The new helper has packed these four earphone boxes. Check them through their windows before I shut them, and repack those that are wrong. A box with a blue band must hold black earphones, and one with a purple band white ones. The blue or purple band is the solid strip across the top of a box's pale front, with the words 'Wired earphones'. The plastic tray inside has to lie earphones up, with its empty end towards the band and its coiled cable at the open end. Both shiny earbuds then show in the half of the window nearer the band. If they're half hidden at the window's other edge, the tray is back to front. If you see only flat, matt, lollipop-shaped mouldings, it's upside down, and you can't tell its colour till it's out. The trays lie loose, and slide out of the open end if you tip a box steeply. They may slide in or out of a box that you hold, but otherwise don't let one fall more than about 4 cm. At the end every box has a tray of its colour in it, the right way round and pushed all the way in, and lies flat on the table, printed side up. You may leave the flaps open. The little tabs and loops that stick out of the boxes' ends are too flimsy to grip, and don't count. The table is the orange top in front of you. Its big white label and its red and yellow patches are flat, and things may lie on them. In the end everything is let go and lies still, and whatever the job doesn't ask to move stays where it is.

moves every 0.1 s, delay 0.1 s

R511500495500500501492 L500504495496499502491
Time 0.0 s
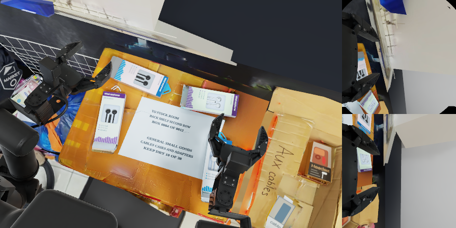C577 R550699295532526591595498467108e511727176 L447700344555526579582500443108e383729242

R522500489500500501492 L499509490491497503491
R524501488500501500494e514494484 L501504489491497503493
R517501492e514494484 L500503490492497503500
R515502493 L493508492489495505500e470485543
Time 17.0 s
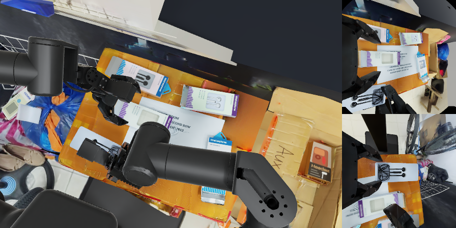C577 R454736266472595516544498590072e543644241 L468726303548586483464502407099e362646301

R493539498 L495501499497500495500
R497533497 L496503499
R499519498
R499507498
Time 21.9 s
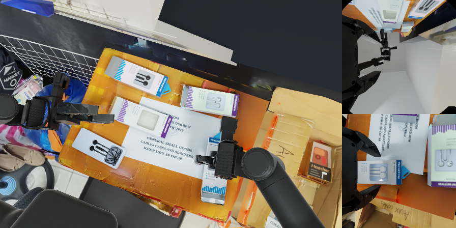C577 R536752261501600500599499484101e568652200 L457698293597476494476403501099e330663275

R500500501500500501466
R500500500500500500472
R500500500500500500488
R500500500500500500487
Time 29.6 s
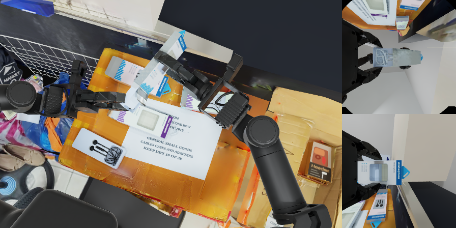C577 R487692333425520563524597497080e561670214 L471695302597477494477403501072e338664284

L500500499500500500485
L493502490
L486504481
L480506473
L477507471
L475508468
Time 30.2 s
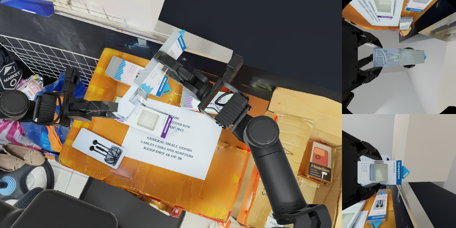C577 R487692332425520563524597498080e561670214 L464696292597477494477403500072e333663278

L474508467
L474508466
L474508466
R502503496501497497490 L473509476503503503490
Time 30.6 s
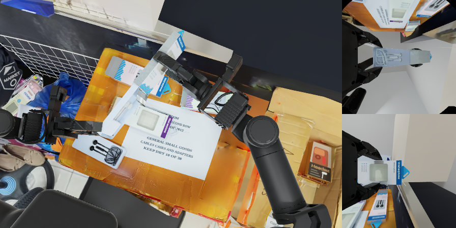C577 R487692333425520563524597497080e561670214 L453698279597477493477403499072e326661267

R501505490502493494490 L473512487508505505490
R501507482505488490490 L476512506515507508490
R500510475506483486490 L480511517519510510490
R501512472506481484490 L481509526522510510490e501493505
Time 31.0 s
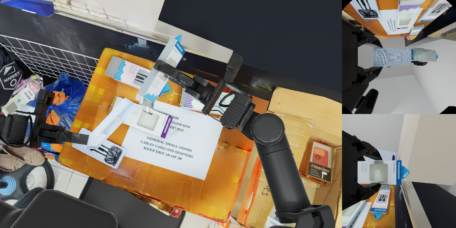C577 R488697324419529550538592508080e561667215 L443703277597490478486402484072e323658261

R501510472507481483490 L482509527522510510490
R501511471507481483490 L481512525521511510490
R501511471507481484490 L482511525521511510490
R500510470506481484490 L483508528522510510490
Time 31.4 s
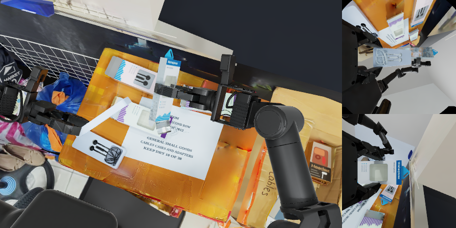C577 R489703314417544533553580527080e561662218 L436708285593511464495409460072e324656263

R499509469506480484490 L483507527522511510490
R499510470507480484490e500493502 L483508526522511510490
R499511469507480483490e501493500 L484508526522511509490
R498511468507480484490 L483507526521511509490
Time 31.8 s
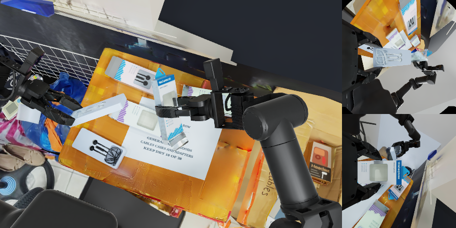C577 R491711300425564513560560553080e561657219 L427713296580541456498428430072e325656267

R500512468506480484490 L483507525521511510490
R501514467506480483490 L483508525521511510490
R501514467506480483490 L484508524521511510490
R501514467506480483490 L484508523521511510490
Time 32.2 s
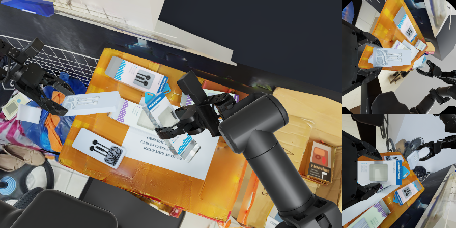C577 R492716287441580501554539575080e562653217 L419718306565566461495453412072e327655269

R502514467506480482490 L484507523521512509490
R502514467506480482490 L484508523521512509490
R502514467506480483490 L484509523521512510490
R503515467505480483490 L484508521520512510490
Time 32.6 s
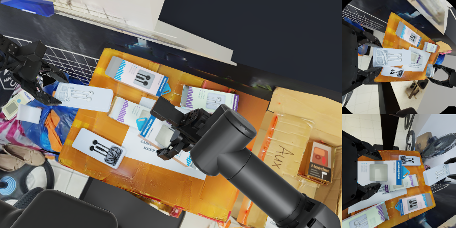C577 R493723275464593496538518591080e562648217 L411722316547585475483481403072e327655270

R503515467505480483490 L484508521519511509490
R502516467506480483490 L488507515514508507490
R503516468506481483490 L491506507508505505490
R502524473504484486490e490490516 L495504502503502502490
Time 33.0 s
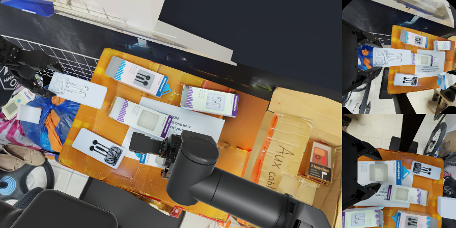C577 R495729262489599498514503599080e560645219 L406724323535593490472500404072e326655269

R501532479503487489490e489498519 L498503499
R502539485501492493490 L499503499
R501543490500496497490 L499502499
R501539492 L499502499
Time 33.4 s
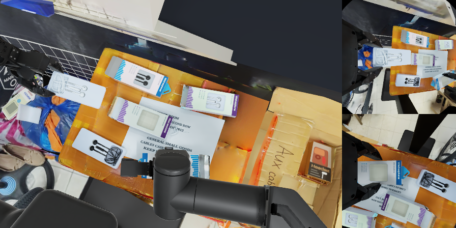C577 R495742259499600503502497600080e557646224 L406724323535593490472501404072e326654268

R500532494e495512509 L499502499
R500517496e496503507 L499502499
R501505497
hold
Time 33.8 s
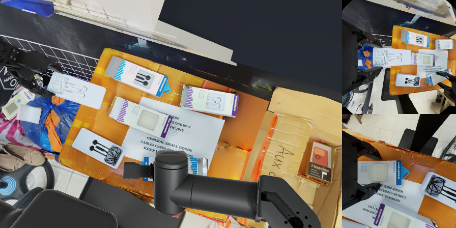C577 R495752257499600501501499600080e556650227 L406725323535593490472500404072e326655268

hold
hold
R500499500500500499521 L500518500
R500499500500500499521 L500536500
R500489501500500500517 L498527498
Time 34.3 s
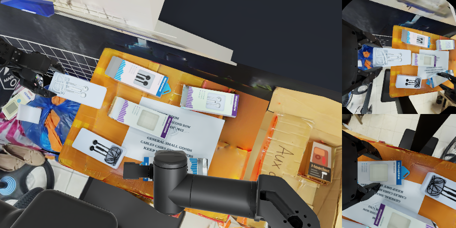C577 R495752257500600501501499600093e556649227 L406732324536593491473501404072e326655268

R501479500500500500508 L499509498
R501462506501501502500e504468488
R502451509501503504500e507461479
R507460526504506510500
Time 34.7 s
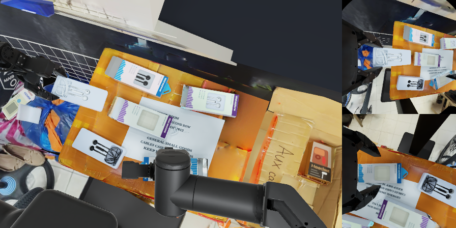C577 R495739257496600500503500600100e559643221 L405734323535593490473500404072e327656269

R508474534505509516500
R514490538504514520500
R513497543504515523500
R515503541503515523500
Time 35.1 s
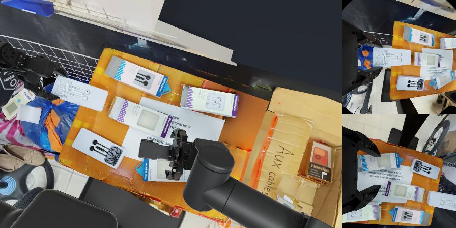C577 R498731274468594510519496598100e565643206 L405734323535593490472500404072e327656269

R514505540503514522500
R510513531502511517500
R508520522501509513500e501526497
R503520509500504507500e500521499
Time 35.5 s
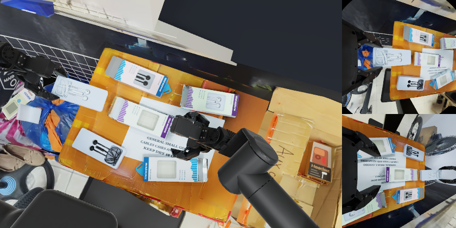C577 R502735288448583521534498594100e568652200 L405734323535593490472500404072e327656269

R501518501
R497509499
R498503500
hold
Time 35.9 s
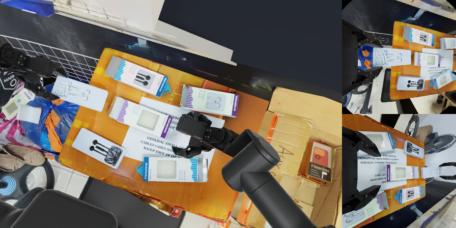C577 R502740288446582521535499594100e568656200 L405734323535593490472500404072e327656269

hold
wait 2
R500500500500501500460 L504509499500500499490
R500500500500501500460 L508518498
R499503500499500500460 L511518493
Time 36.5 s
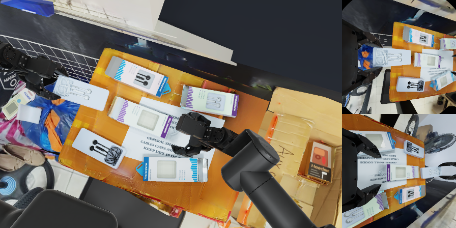C577 R502740288446582521536499593076e567656201 L407737323536593491472501404072e327656271

R498506502499500500469 L513514492499500501490
R498509502500500500483 L516508491500501502490
R499512501500500500491 L518504490
R500513499 L517501491500500501490
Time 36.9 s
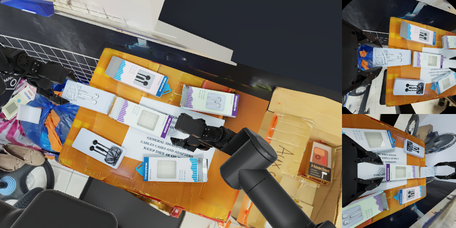C577 R501743289446582521536500593047e567657202 L413741320534594491472501404072e330657275

R499513499 L515500493500500502490
R500513500 L514498495
R500514499 L513497497
R500509499 L507497497
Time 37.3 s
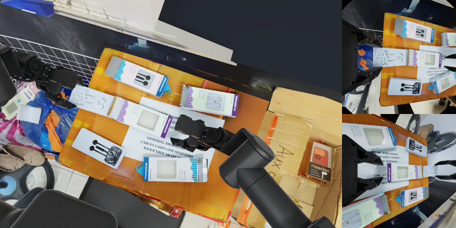C577 R501748289446582521536500593046e567659203 L418742318532594490472499404072e332658278

R500503499 L502497495
L500498495501500500490
L499498495
L501498499501502501490
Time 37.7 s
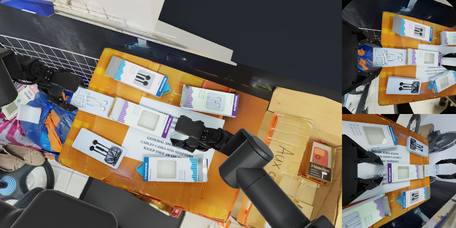C577 R501749289446582520536500593046e567660203 L419741315532594491472500404072e333658278

L503498503501503501490
L504498505500504501490
L504499506500504501490
L503499504
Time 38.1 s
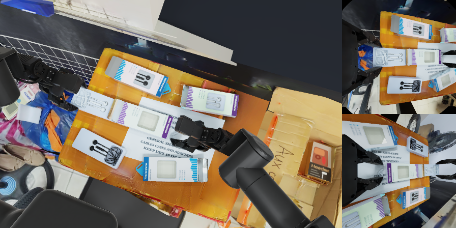C577 R501749289446582521536500593046e567660203 L420741316529595490467500406072e334658280

L502498502
L501494501
L500491501
L500497502499500496490
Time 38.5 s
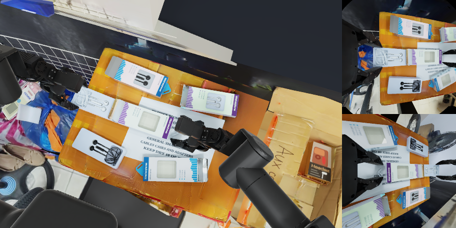C577 R501749289446582521536500593046e567660203 L420741316529595489466500406072e334658280

L499504503498500492490
L497512502496499490490
L497517499495499490490
L498517499496499491490
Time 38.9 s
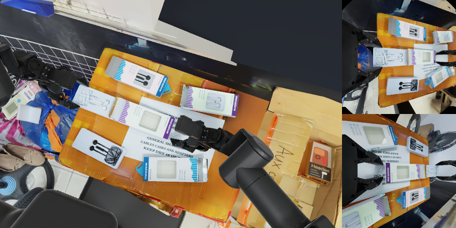C577 R501749289446582521536500593046e567660203 L422742317541590486465502406072e332658277

L500514498496499493490
L499509498497500496490
L502505498
L506502498
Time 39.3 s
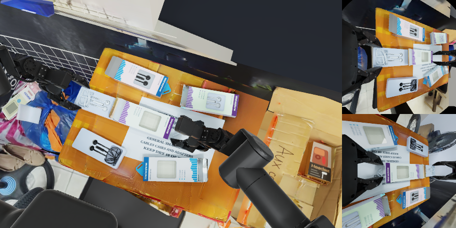C577 R501749289446582521536500593046e567660203 L422746317548586483465501406072e331659276

L507501497
L507500497
L507500498
L507500498
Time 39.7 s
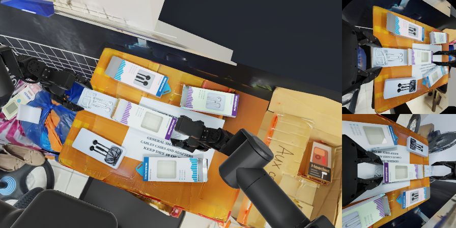C577 R501749289446582521536500593046e567660203 L425747316548586483465500406072e332660277

L505499499
L502499500
L501499500
hold
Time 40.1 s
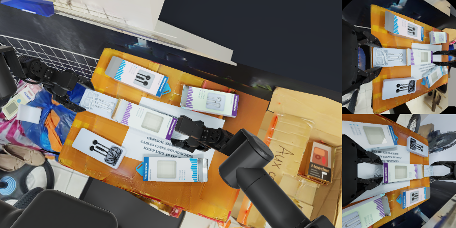C577 R501749289446582521536500593046e567660203 L426747315548586482465500406072e332660278

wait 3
L500498501500500500514
L500498501500501500514
L495499504501501501512
L489501507501500502505
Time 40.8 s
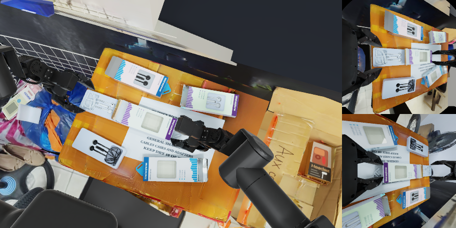C577 R501749289446582521536500593046e567660203 L425747316548586482465500407084e332660278

L480501510501500503500
L474501514502501504500
L477502512501500503500
L483502509501500502500
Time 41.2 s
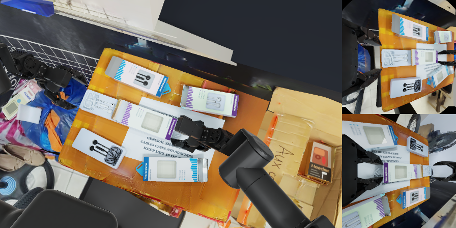C577 R501749289446582521536500593046e567660203 L417747320544588484464501407085e331659276

L491501504
L496500501
hold
hold
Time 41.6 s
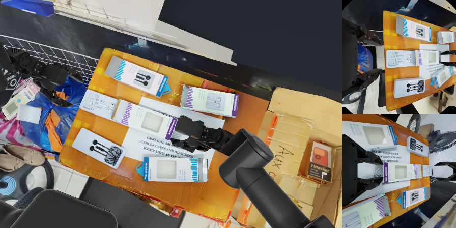C577 R501749289446582521536500593046e567660203 L415748321543589484464501407085e330659275

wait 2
L500501500500500500460
L501501500500500500460
L506501498500500500460
L511501496500500500469
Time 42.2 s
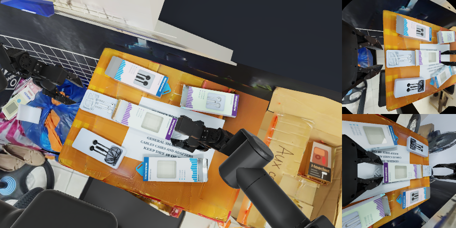C577 R501749289446582521536500593046e567660203 L415748321543589484464501407046e331659276

L518500492499500500481
L521499492500500500490
L526499490500501498500
L528498489499501496500
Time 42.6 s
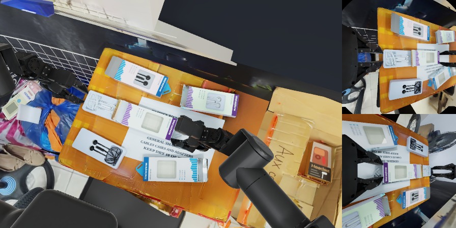C577 R501749289446582521536500593046e567660203 L423748318543589484464501407028e333660279

L529499488498501495500
L528499488497500495500
L528500488497500494500
L528502487498500494500
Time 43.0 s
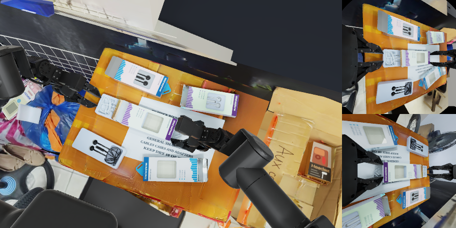C577 R501749289446582521536500593046e567660203 L435747314550584482464501407028e336662283

L527502486498501496500
L528502485498501498500
L527502487
L526502486
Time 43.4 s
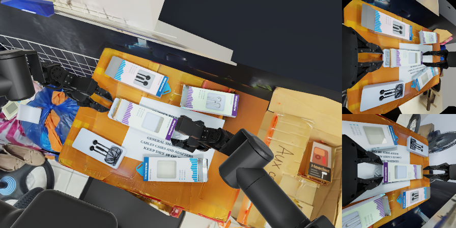C577 R501749289446582521536500593046e567660203 L446747310554582481464501407028e341664287

L522501488e512511509
L520501490e511511507
L516502491
L512502492
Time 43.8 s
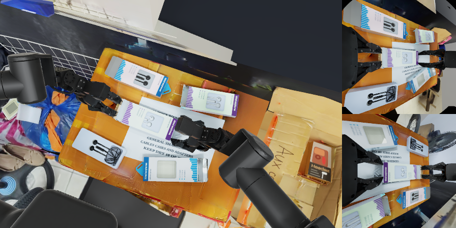C577 R501749289446582521536500593046e567660203 L453748307554582481465501406028e345667291

L512501492
L512501492
L507501494
L503501495
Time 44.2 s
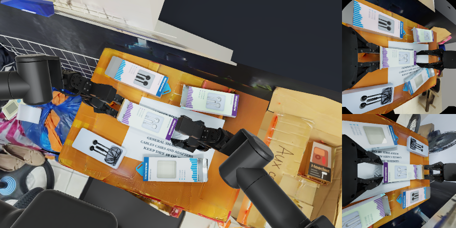C577 R501749289447582521536500593046e567660203 L457748306553582481465501406028e347667292

L492500499
L483500503
L485502504
L493503501
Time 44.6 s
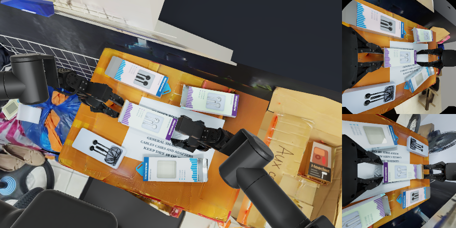C577 R501749289447582521536500593046e567660203 L453747307554582480464501407028e345667290

L498502499
L498502499
L498502499
L499502499
L499502499
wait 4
R504493498500500500540 L487490505
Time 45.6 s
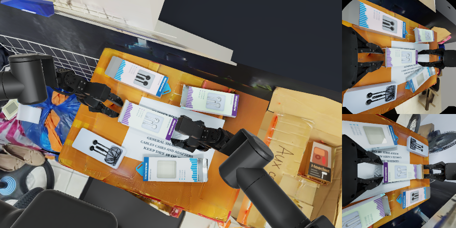C577 R501749289446582521536500593046e567659202 L453748307554582480464501407028e343666289

R508485497500500500540 L474479510
R507471496500501499540 L473468516
R502459495500501499527 L477462515
R483464493501501498516 L489474510
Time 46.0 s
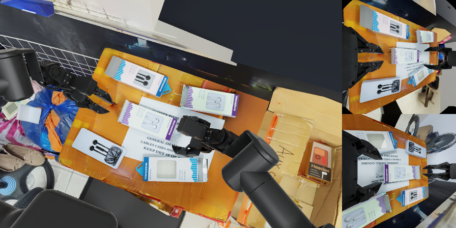C577 R502739286447582519536501593093e567656201 L441738309553582478464499407028e338662285

R469475490501501497507 L499489506
R452488483499500497500 L502496501
R447495483499501496500 L502496502
R442498480499500495500e488508539 L502496502
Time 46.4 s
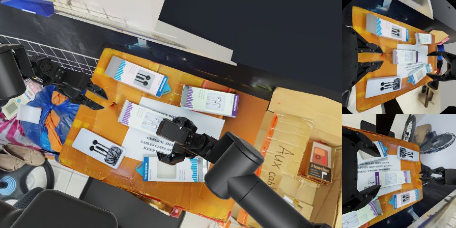C577 R485733281451585521540500592100e565653207 L441736310553582479464500407028e336661283

R443498480499500495500e483513545 L502496502
R440498479498500497500 L502497501
R441499481498501497500 L501498501
R446502483499501497500
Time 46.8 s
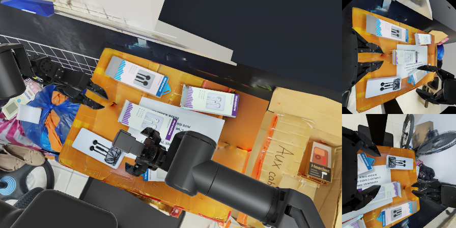C577 R462732272458588520543500590100e557656224 L441736311554582480464501407028e336660283

R452504484499500497500
R471508490
R488510496
R499507500
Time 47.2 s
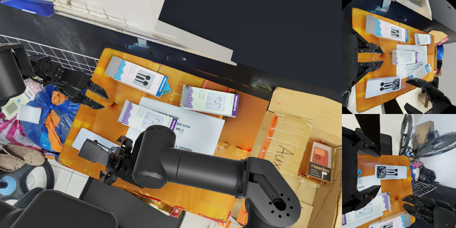C577 R449735268460589520543499590100e548657237 L441735311554582480464501407028e336660283

R500503500
hold
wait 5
R500509500500501499500
R500518501
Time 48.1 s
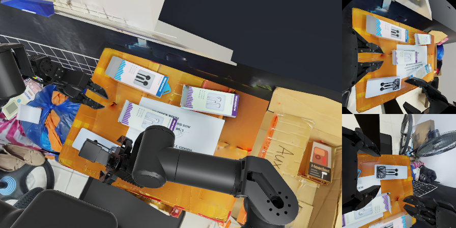C577 R449736268461590520543499590100e547660237 L441735311554582480464501407028e336660283

R499527499
R499531498
R499528496
R499522497
